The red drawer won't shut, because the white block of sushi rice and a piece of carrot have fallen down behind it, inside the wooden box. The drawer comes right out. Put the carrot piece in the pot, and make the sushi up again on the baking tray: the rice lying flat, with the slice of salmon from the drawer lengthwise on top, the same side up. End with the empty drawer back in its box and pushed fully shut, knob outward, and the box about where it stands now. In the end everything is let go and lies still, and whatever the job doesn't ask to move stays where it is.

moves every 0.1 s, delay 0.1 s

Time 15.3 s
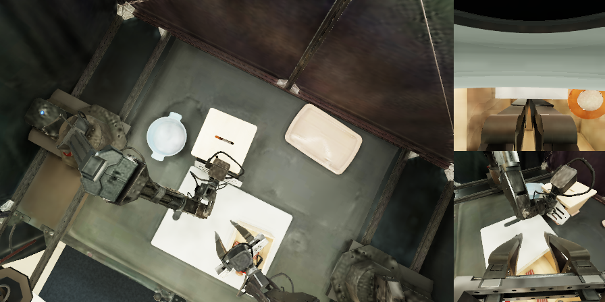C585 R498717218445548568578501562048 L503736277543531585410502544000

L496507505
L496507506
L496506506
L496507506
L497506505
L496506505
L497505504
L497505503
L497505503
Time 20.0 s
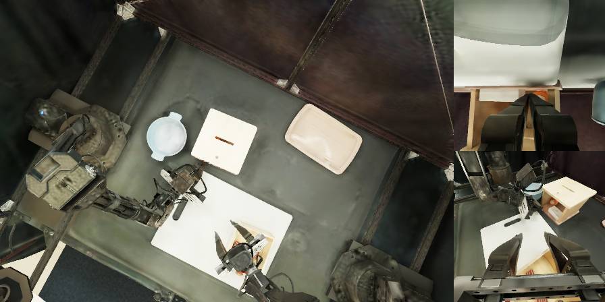C585 R498717218445548568578501562048 L481741261558546567424501565000

L501501495
L501500495
L500499496
L501499495
L500500496
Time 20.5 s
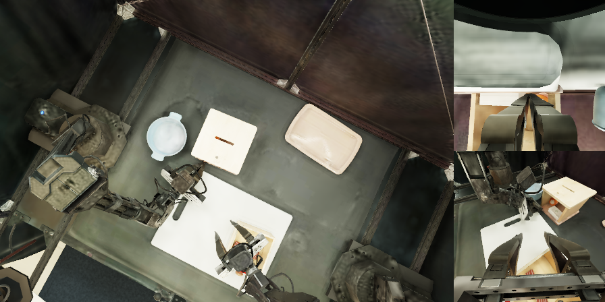C585 R498717218445548568578501562048 L481741261559546566425501566000

L500499498
hold
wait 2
L503489497504496497500
L505479493508492494500
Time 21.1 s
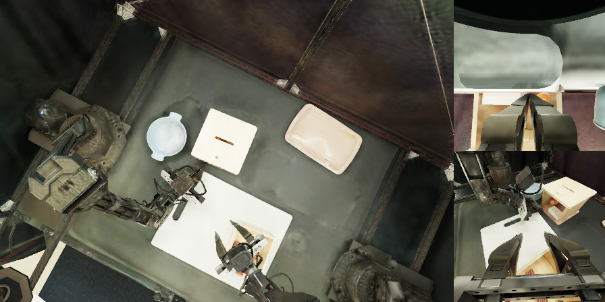C585 R498717218445548568578501562048 L481739261558542569423500564000

L516478491510487493500
L524483490510485493500
L531490497509484494500
L535494503508483494500
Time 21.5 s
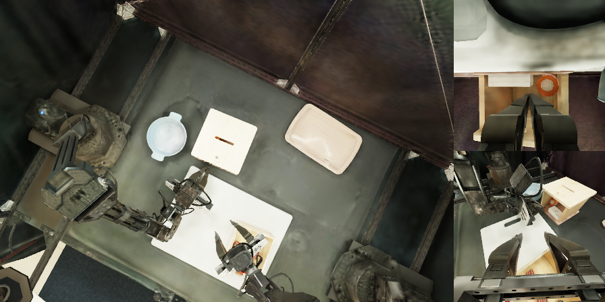C585 R498717218445548568578501562048 L488734257549528583414499551000

L530497515505487496500
L524499524502493497500
L520499528500497499500
L518500528
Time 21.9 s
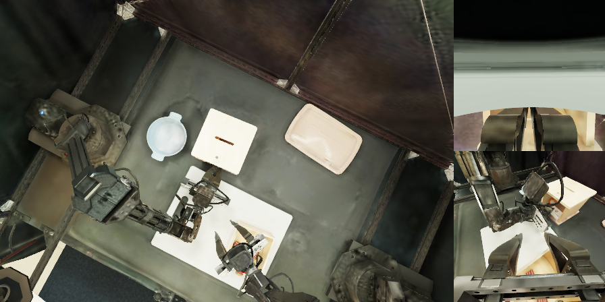C585 R498717218445548568578501563048 L495734264543523587410499544000

L514500524
L511500521
L507499513
L504498507
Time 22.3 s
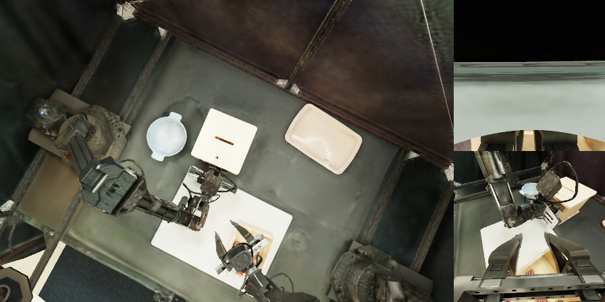C585 R498717218445548568578501563048 L499735270542523588410499544000

L502500503492500502500
L501504502486500505500
L502502502488499503500
L502503503492499501500
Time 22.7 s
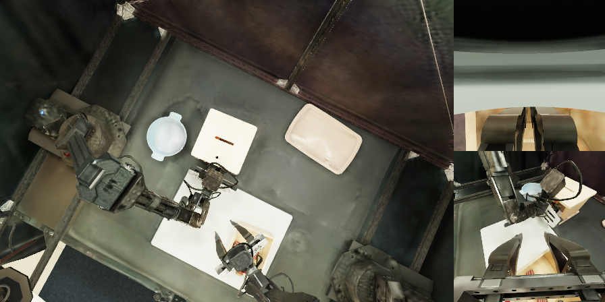C585 R498717218445548568578501563048 L499736271542533585410500544000

L501505502496499501500
L501507502497499501500
L500507502497499501500
L500506501497499501500
L501506502497499501500
L500506502497499501500
L500506502497499501500
L500506502497499501500
L500507502497499501500
L500506502497499501500
L500506502497499501500
L501506502497499501500
L501506502497499501500
L500506501497499501500
L500506502497499501500
L499506499496499502500
L497506496494499502500
L496507494493499503500
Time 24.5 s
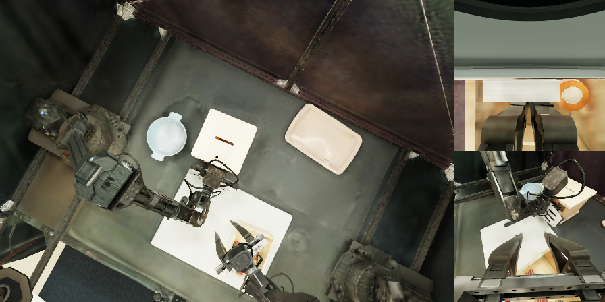C585 R498717218445548568578501563048 L499736271541535584410501544000

L495506491493500503500
L494507489493500504500
L493507487492500505500
L493507485490500506500
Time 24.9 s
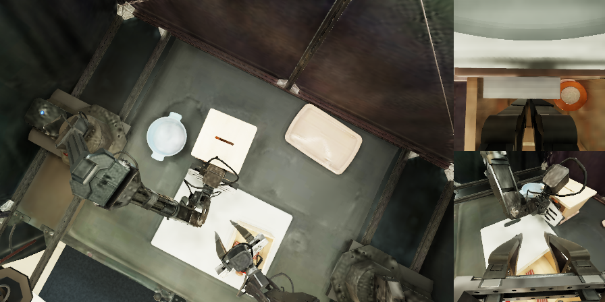C585 R498717218445548568578501563048 L498736270540539583410501543000

L493508483488501506500
L493508481487501505500
L493509479486501505500
L493509479489501505500
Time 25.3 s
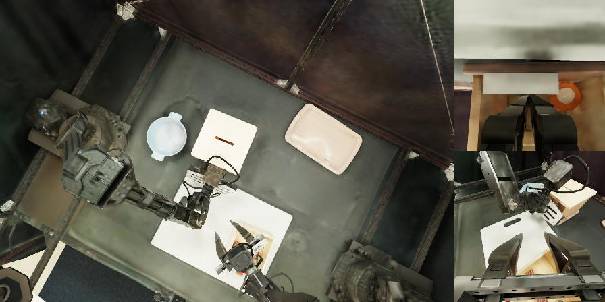C585 R498717218445548568578501563048 L496737267537550579409501542000

L493508478492502504500
L492509477493502504500
L492508475493502503500
L492509475493502503500
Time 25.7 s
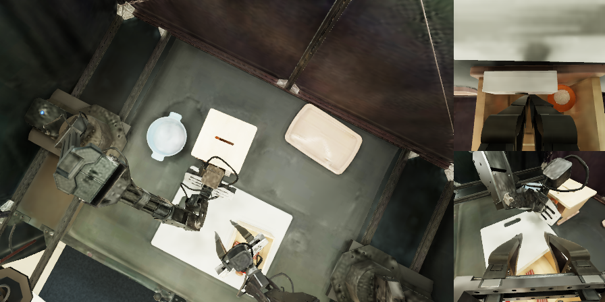C585 R498717218445548568578501563048 L494737263536554576409501542000

L492509474493502503500
L494509478494501503500
L496509482495501502500
L494498484500504500500
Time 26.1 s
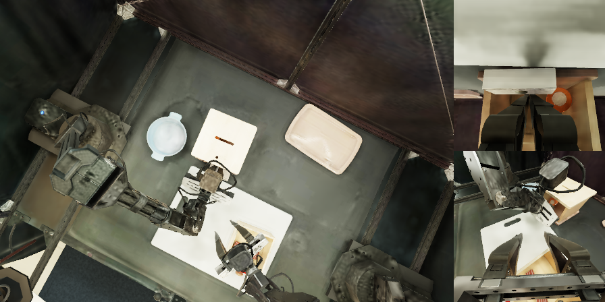C585 R498717218445548568578501563048 L492739259534558574409500542000

L494480489506506496500
L485480497508512495500
L476484502507517493500
L473495505505519494500
